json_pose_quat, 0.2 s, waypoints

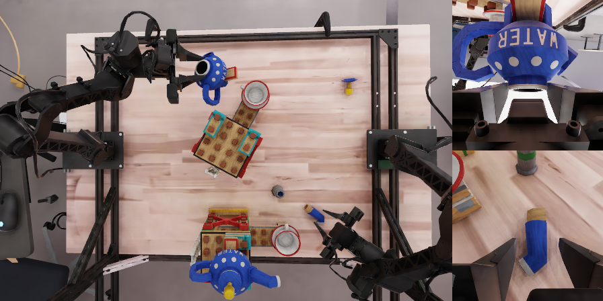R -218 -250 37, 40 57 -72, 81 -58 -1, 44. L 223 111 171, 2 -98 -18, 100 4 -9, 46. Camera -2 8 850, 0 5 -100, 0 -100 -5
{"right": {"position": [-0.218, -0.250, 0.037], "rotation": [0.173, -0.826, -0.422, -0.331], "gripper": 0.044}, "left": {"position": [0.223, 0.111, 0.171], "rotation": [0.437, 0.511, 0.572, -0.470], "gripper": 0.046}}

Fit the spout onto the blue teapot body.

{"right": {"position": [-0.213, -0.243, 0.017], "rotation": [0.172, -0.825, -0.425, -0.332]}, "left": {"rotation": [0.436, 0.511, 0.572, -0.470], "gripper": 0.030}}
